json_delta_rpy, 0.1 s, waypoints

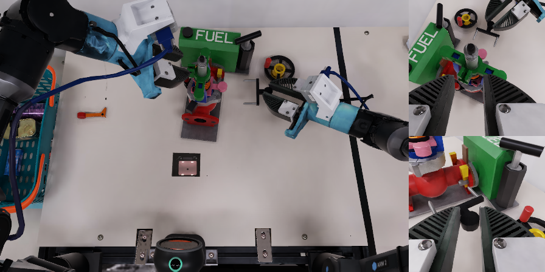R 397 -168 94, 52 77 -37, 84 -55 4, 20. L 387 37 232, 19 -63 -75, -95 -31 1, 31. Camera 106 -15 709, 28 1 -96, 0 -100 -1

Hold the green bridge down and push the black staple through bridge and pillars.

{"right": {"position": {"x": -13.9, "y": 32.2, "z": 83.9}, "rotation": {"roll": 0.7, "pitch": 1.2, "yaw": 1.0}, "grip": 0.00}, "left": {"position": {"x": 0.5, "y": 0.7, "z": -0.1}, "rotation": {"roll": 0.6, "pitch": -0.3, "yaw": 0.1}, "grip": 0.34}}
